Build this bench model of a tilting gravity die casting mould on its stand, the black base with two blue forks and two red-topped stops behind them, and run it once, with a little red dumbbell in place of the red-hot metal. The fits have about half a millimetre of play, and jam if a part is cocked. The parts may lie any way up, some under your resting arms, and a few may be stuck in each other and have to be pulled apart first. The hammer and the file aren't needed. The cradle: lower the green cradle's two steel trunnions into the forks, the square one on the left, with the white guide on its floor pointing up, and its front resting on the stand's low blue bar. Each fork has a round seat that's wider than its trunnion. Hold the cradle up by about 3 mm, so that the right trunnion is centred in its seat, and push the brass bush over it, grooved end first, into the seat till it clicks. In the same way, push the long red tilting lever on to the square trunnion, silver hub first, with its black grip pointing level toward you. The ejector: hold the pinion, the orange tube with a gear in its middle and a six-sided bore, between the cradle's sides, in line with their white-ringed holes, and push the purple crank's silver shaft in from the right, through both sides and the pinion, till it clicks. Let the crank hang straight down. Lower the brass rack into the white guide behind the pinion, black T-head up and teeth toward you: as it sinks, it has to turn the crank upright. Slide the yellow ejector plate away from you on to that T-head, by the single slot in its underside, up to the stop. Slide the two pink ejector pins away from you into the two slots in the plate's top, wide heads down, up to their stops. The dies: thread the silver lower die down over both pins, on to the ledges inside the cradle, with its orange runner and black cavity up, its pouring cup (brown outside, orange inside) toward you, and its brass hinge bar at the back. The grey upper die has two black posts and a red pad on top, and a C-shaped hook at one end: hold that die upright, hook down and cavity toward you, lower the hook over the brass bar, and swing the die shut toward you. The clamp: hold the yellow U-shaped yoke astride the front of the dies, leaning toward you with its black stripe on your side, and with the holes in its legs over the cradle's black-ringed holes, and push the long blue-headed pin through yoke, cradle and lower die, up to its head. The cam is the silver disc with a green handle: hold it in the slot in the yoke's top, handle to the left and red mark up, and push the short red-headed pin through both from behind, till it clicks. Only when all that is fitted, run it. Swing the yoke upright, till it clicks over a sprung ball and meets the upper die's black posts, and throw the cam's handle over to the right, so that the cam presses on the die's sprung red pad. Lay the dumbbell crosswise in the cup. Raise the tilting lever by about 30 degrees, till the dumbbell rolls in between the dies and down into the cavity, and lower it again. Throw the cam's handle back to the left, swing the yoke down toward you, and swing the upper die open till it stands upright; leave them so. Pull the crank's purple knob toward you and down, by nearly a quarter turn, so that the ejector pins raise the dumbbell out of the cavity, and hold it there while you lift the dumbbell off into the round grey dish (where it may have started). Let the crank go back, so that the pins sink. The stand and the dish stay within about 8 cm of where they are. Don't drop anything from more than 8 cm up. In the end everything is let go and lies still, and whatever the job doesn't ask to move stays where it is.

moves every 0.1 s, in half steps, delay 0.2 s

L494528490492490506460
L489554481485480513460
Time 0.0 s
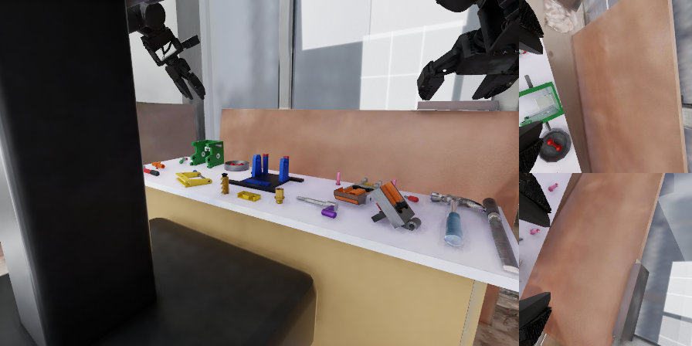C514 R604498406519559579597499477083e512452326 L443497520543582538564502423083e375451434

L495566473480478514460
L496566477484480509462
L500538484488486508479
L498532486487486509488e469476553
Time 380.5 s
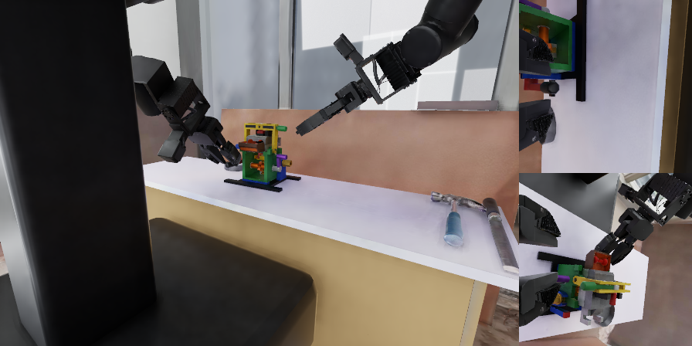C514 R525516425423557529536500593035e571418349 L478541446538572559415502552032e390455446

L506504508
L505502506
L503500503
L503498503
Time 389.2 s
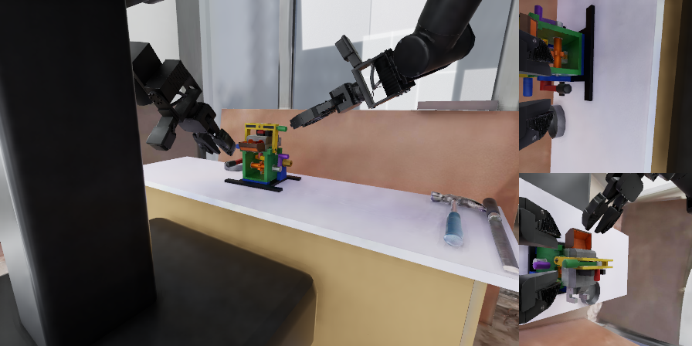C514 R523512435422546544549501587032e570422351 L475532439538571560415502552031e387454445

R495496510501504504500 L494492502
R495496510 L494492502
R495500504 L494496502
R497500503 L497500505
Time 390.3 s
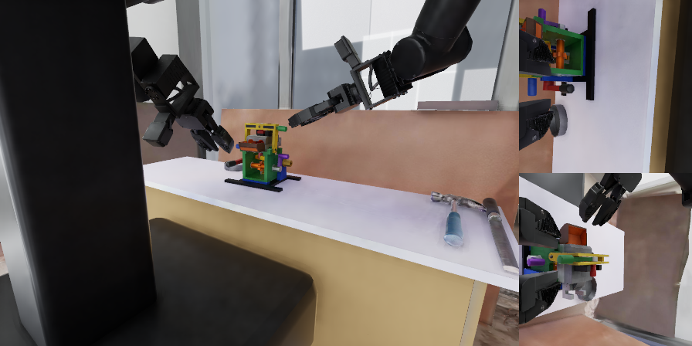C514 R522511437423543546552501586032e569423351 L474530438538571560415502552031e386454445

hold
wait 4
R494502502
R491504505
R488506505
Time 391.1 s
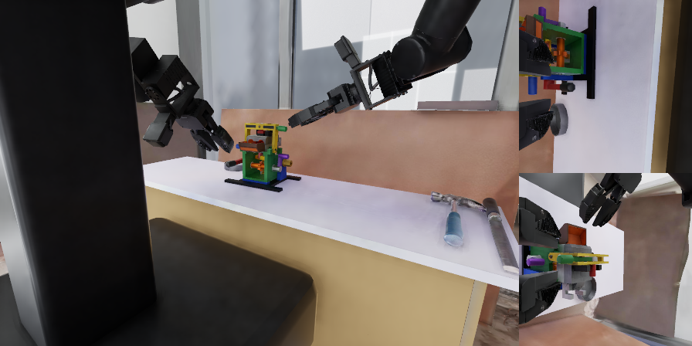C514 R522511437423543546552501585032e569423351 L473530439538571560415502552031e386454445

R488508505
R488508505
R490508503
R491508505
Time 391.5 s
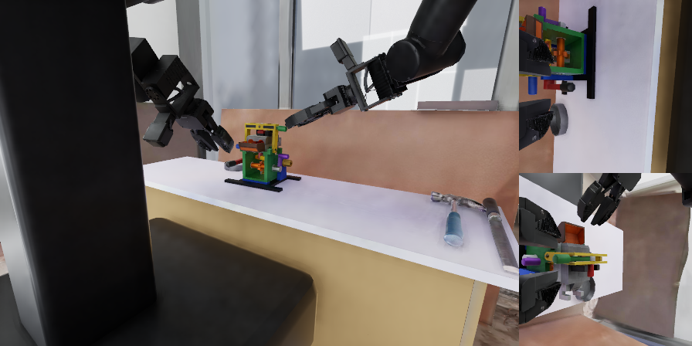C514 R519512439423543547552501585032e569424352 L473530439538571560415502552031e386454445

R491508505
R491508505
R491510505
R488508505
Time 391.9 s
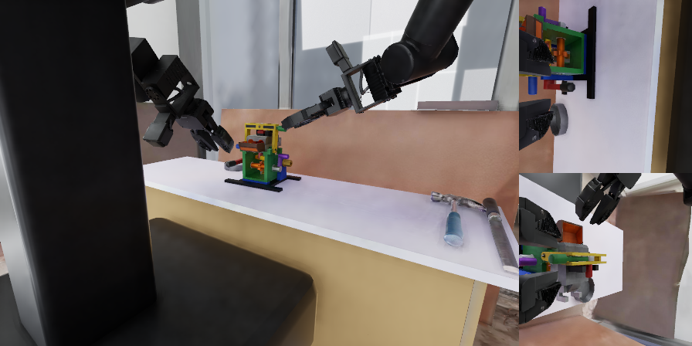C514 R517513440422543547552501585032e568425353 L473530439538571560415502552031e386454445

R490508503
R488508505
R488508505
R491508505
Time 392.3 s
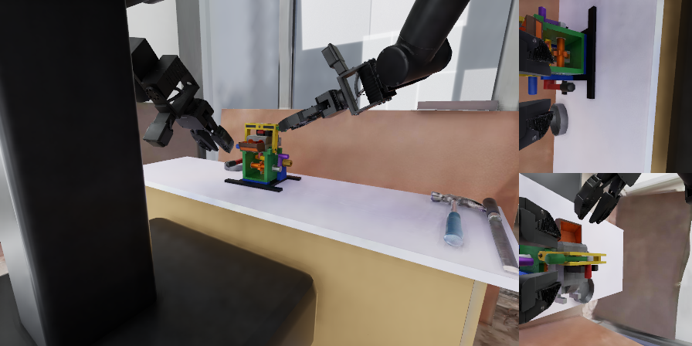C514 R515514441423543547552501585032e567426354 L473530439538571560415502552031e386454445

R491508505
R493508504
R496506501
hold
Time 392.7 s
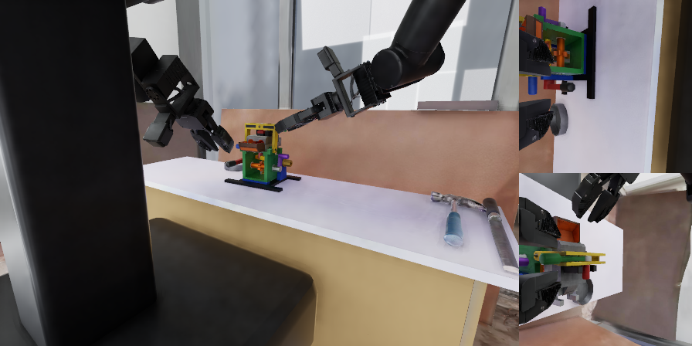C514 R513516443422543547552501585032e567427355 L473530439538571560415502552031e386454445

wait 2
R502502499500500500494
R502502499500500500494
R499500498500498500488
R497498500501498502488
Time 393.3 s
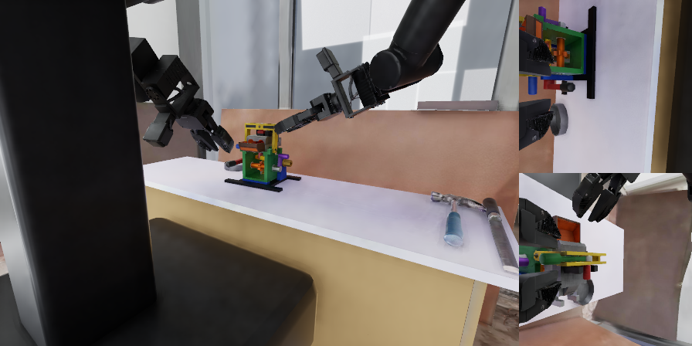C514 R513516443423543547552501585029e566428356 L473530439538571560415502552031e386454445

R500498500501500502488
R502500499500500500489
R500500500500500500490
R500498500500500500492
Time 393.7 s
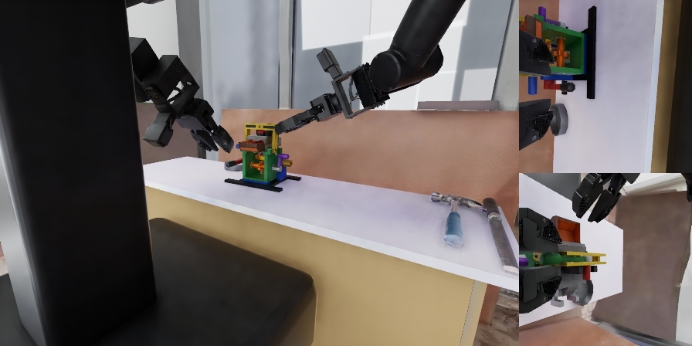C514 R513516443422542546552501586016e566428356 L473530439538571560415502552031e386454445

R500498500500500500495
R500498500500500500495
R500500500500500500504
hold
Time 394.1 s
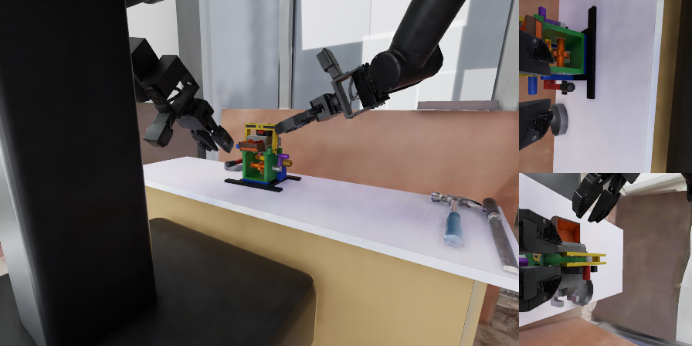C514 R513516443422542546552501586015e567428356 L473530439538571560415502552031e386454445

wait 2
R502492499491500487500
R502484499485500473500
R500476500483498467500
R496474501481498469500
R496474501483498470500
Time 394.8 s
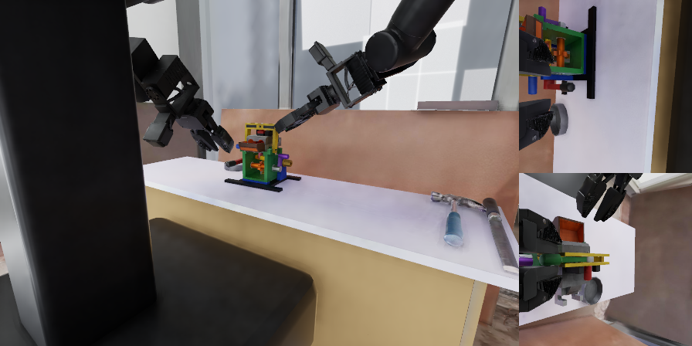C514 R513515442429555543552501585015e570421354 L473530439538571560415502552031e386454445

R496474501483498470500
R493474504483498467500
R491476505483498467500
R491476508483498470500
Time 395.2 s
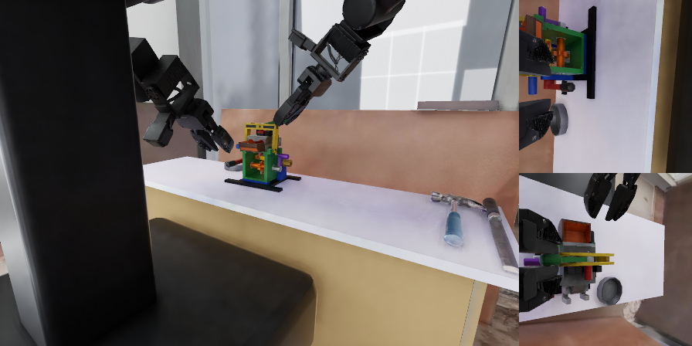C514 R513511442444576533553502585015e574414355 L473530439538571560415502552031e386454445

R491476508483498470500
R488476510484498472500
R486474512485498473500
R476470518491498484500
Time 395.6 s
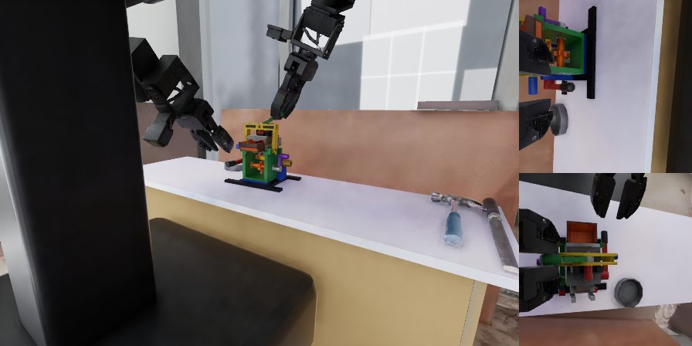C514 R512508443463590521553502585015e574413367 L473530439538571560415502552031e386454445

R465466524500496494500
R461470528
R459474529
R458482531
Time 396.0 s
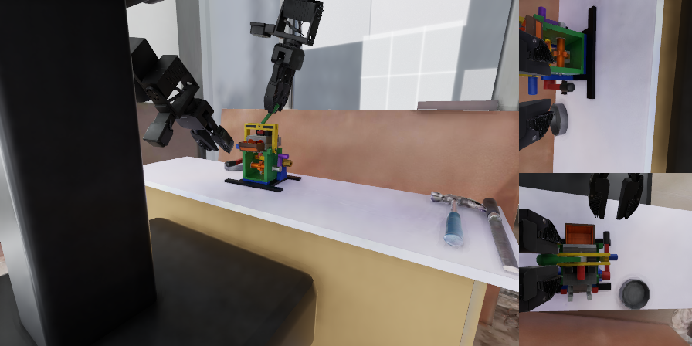C514 R508503445473595515552501585015e571414381 L473530439538571560415502552031e386454445

R458488531
R463500524498502501504
R463508521498502501504
R463514521
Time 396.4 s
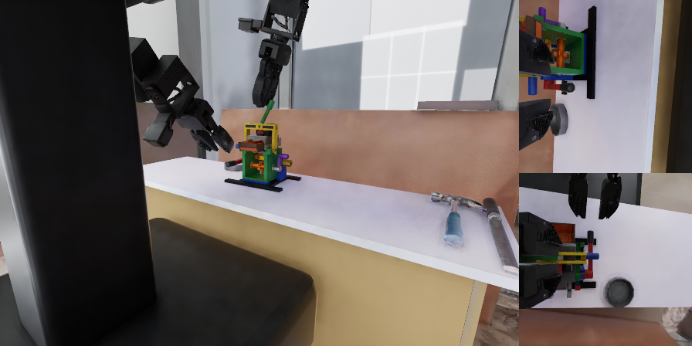C514 R499500451472595516551500586010e566418388 L473530439538571560415502552031e386454445

R500500500500500500504
R500500500500500500504
R497502505
R490500503500500500504
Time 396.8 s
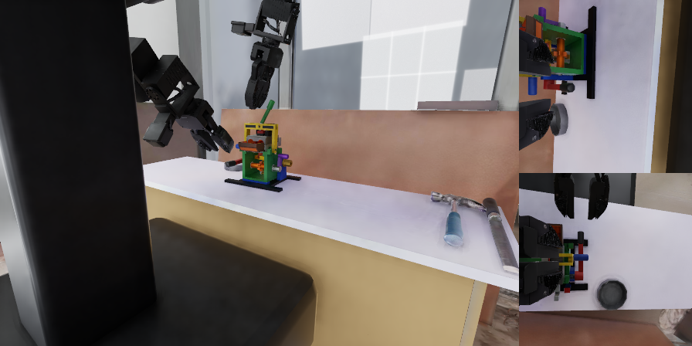C514 R495501454472595516552501585003e563421392 L473530439538571560415502552031e386454445

hold
R499500498500500500504
hold
hold
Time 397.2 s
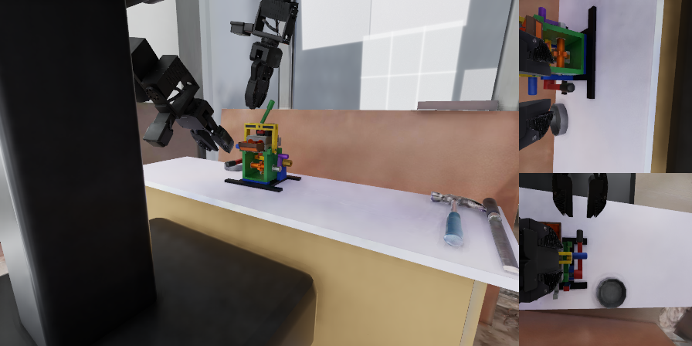C514 R494501454472595517552500585000e562421393 L473530439538571560415502552031e386454445

hold
hold
R500502500500500500514
R500502500500500500509
R500502500500500500506
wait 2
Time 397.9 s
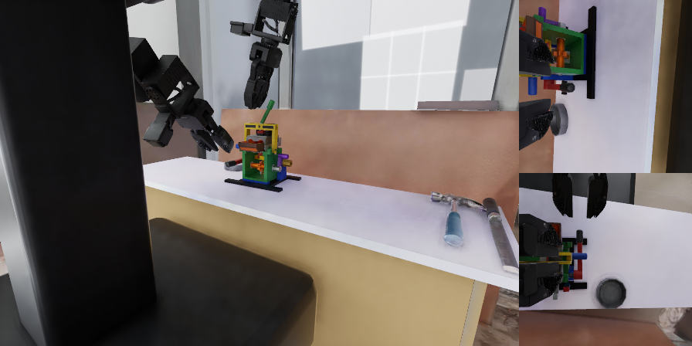C514 R494501454472595517552500585008e562421393 L473530439538571560415502552031e386454445

hold
R502498499
R502496499
R504488499
R506480498e511476504
R509474498e515470505
R513472502
R518466493503500503500
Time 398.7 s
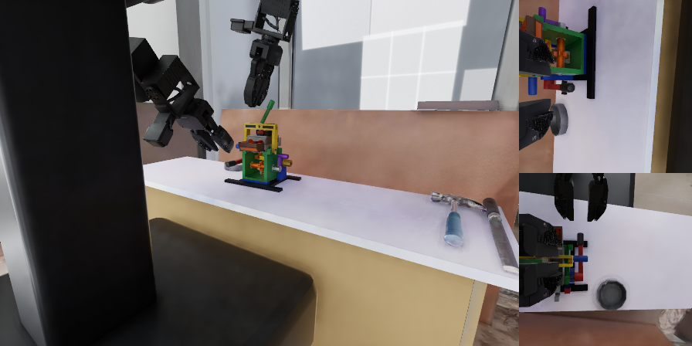C514 R494499453471595516552501585008e563419392 L473530439538571560415502552031e386454445

R527458488505500506500
R541486481511500517500
R546516474516500525500
R540528463507500518500
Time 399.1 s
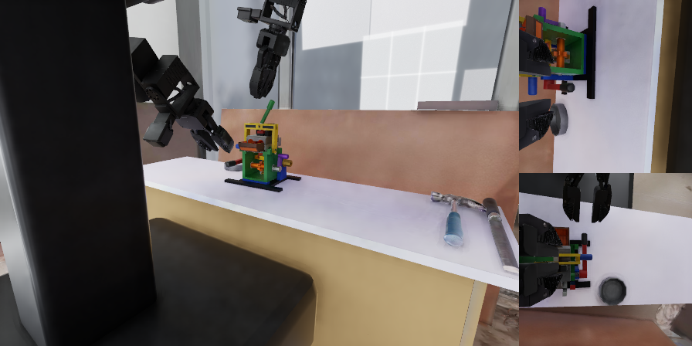C514 R499493452467592520552500585008e568414386 L473530439538571560415502552031e386454445

R527532464507500520500
R529532473512500524500
R540542466506502519500
R517522480502502512500
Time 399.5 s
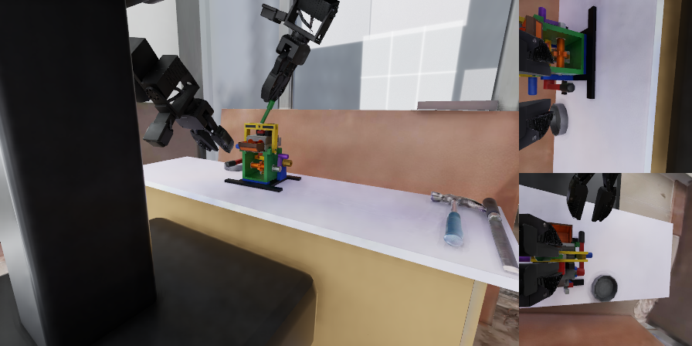C514 R506497448453584529552500586008e575411365 L473530439538571560415502552031e386454445

R517518486504502507500
R517516489506500510500
R521522482503502510500
R518516487504502507500
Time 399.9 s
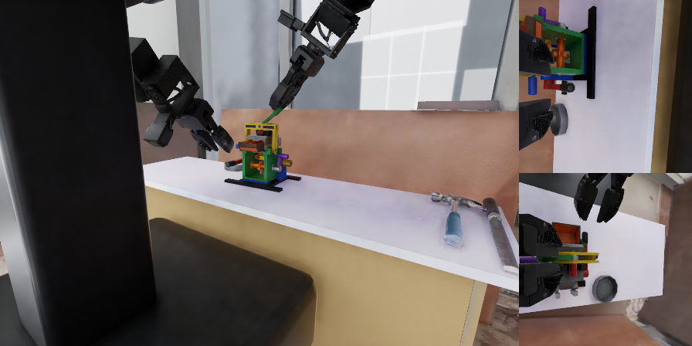C514 R511502444446577533552501585008e575410355 L473530439538571560415502552031e386454445

R512514490502500506500
R511512491502500506500
R511510491501500504500
R513512491501500504500
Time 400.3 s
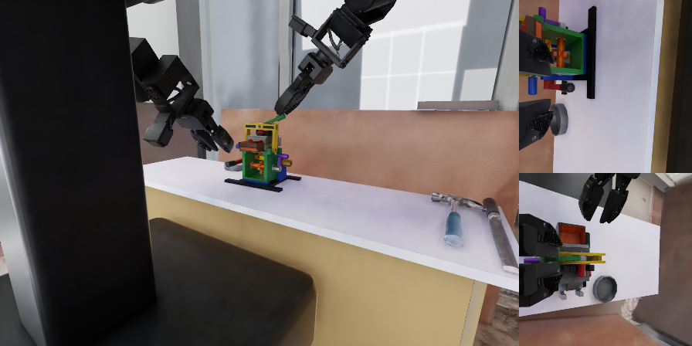C514 R514504442442573535552501585008e575411351 L473530439538571560415502552031e386454445

R510510494502500506500
R509510492
R505504496
hold
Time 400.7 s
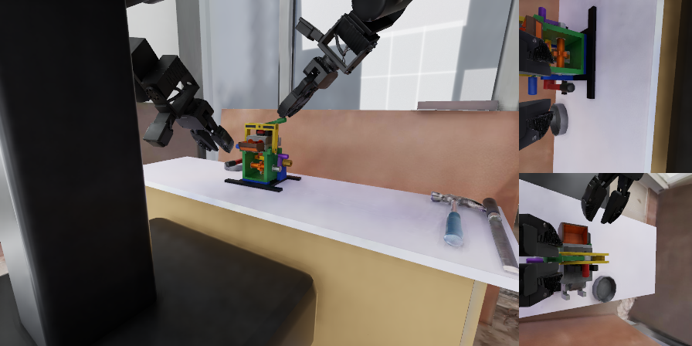C514 R516506441439570537552501585008e574411349 L473530439538571560415502552031e386454445

hold
hold
R497504500500500500529
R494508502500500500529
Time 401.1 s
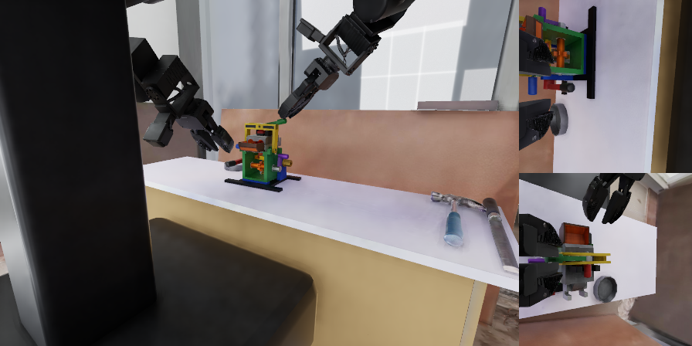C514 R516506441439570536552501585008e574411349 L473530439538571560415502552031e386454445

R491510505500500500522
R490510506500500500509
R491512505
R490512503
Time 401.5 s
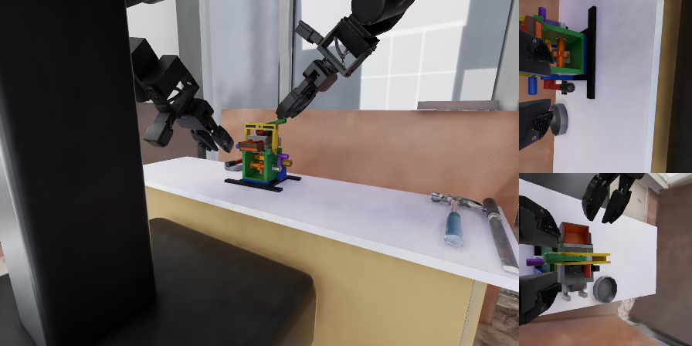C514 R515508441439570537553501585035e574412350 L473530439538571560415502552031e386454445

R490512503
R490512503
R491512505
R491512505
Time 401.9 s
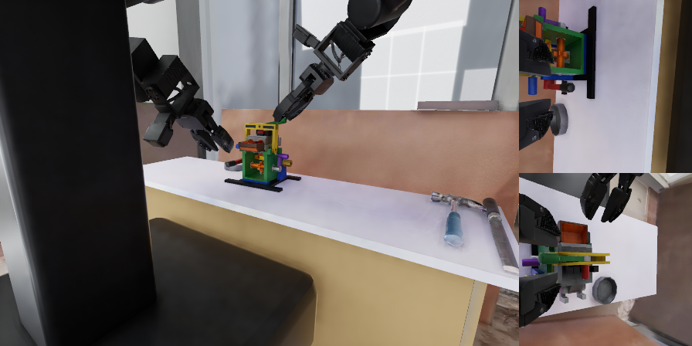C514 R513510442439570537553501585036e574414352 L473530439538571560415502552031e386454445

R491512505
R490512503
R490512503
R490512503502500499500
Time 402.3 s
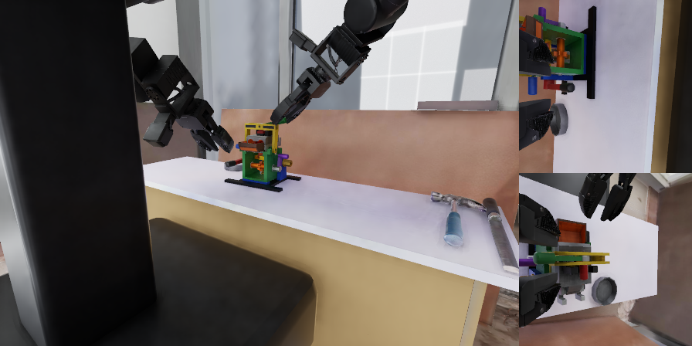C514 R511512443439570537553501585036e573416353 L473530439538571560415502552031e386454445

R491512505
R490510503
R494506502
R497504500
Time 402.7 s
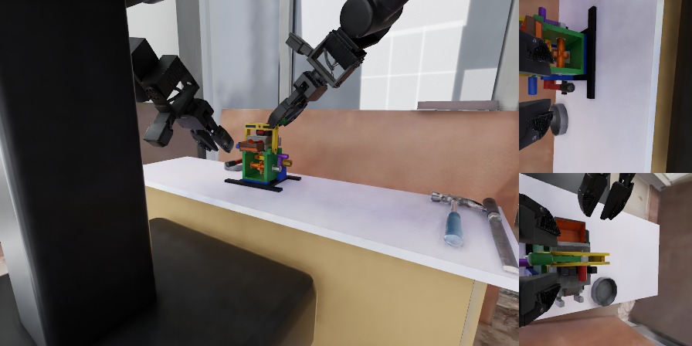C514 R510514444439570537553500585036e573417354 L473530439538571560415502552031e386454445

hold
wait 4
R500500500500500500494
R500500500500500500494
R500500500500500500488
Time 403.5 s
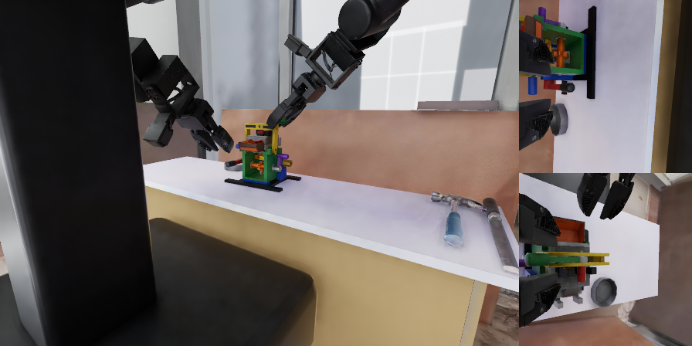C514 R509514444439570537553500585036e572418355 L473530439538571560415502552031e386454445

R500500500500500500488
R500500500500500500488
R500500500500500500488
R500500500500500500488
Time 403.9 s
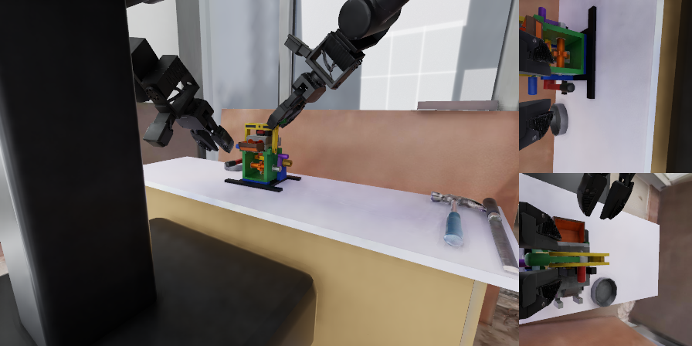C514 R509514444439570537553500585023e572418355 L473530439538571560415502552031e386454445

R500500500500500500489
R500500500500500500494
R500500500500500500494
R500500500500500500494
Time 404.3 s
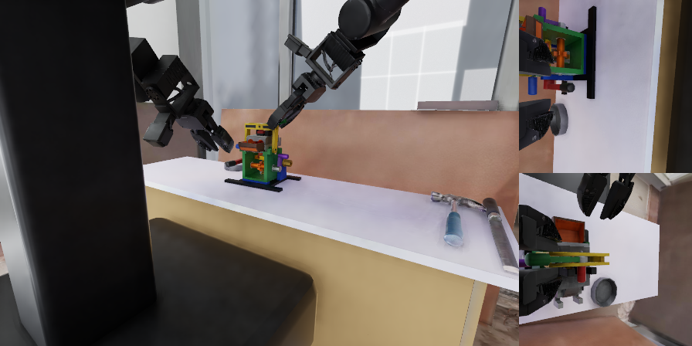C514 R509514444439570537553500585021e572418355 L473530439538571560415502552031e386454445

R500500500500500500504
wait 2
R496500493512500492500
R493500485525500484500
R489502478530500483500
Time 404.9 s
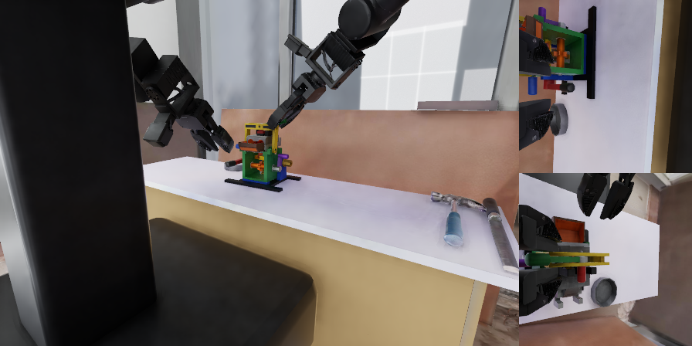C514 R509514444440571538552498585021e572417354 L473530439538571560415502552031e386454445

R489502478530500483500
R489504478530502483500
R489504478528502484500
R489506478527500482500
